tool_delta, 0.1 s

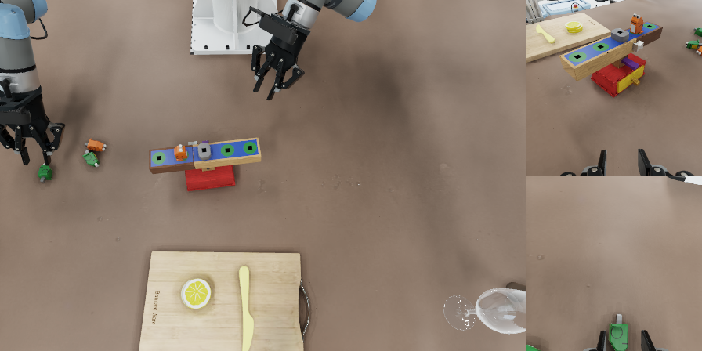R -491 746 352, -11 83 -55, -98 -17 -6, 41. L 29 715 533, -39 73 -56, -82 0 57, 38. Camera 803, 4 92 39, 100 -4 0

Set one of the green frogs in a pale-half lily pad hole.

R495498504504529507499 L500500500500500500499
